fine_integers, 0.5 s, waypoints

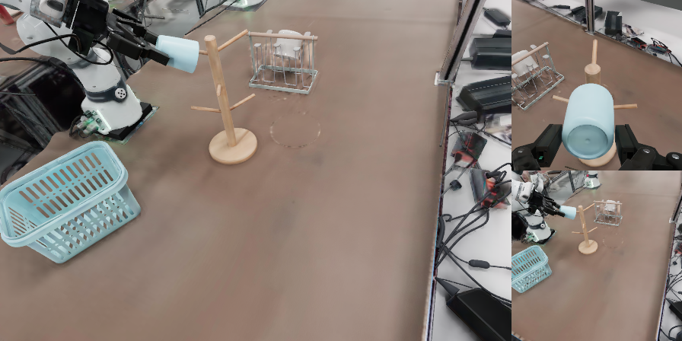R 355 -54 334, 57 48 -67, 64 -77 0, 58. Camera 840 -536 643, -36 56 -75, 90 41 -12
35537,-5362,33382,-24843,-9089,-11044,5840

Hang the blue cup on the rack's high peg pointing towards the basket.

36547,-4948,32285,-24995,-9182,-10811,1819
